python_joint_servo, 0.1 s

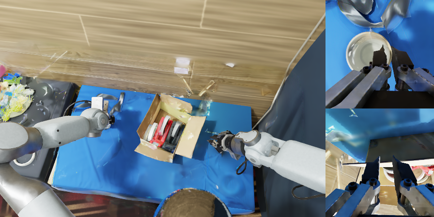R joints -112 -41 62 117 -87 20 -2, 476 -126 143, 39 40 -83, -81 57 -10, 16. L joints 125 41 -59 -95 -139 10 -28, 570 340 40, 45 4 -89, 9 -100 0, 9. Camera 42 53 1181, 47 3 -88, 10 -99 2
right.servo_j([-1.957, -0.717, 1.077, 2.047, -1.511, 0.356, -0.038])
right.gripper.move(0.016)
left.servo_j([2.189, 0.721, -1.038, -1.662, -2.434, 0.181, -0.480])
left.gripper.move(0.009)

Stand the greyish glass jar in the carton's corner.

right.gripper.move(0.015)
left.servo_j([2.158, 0.712, -1.038, -1.676, -2.441, 0.205, -0.493])
left.gripper.move(0.000)
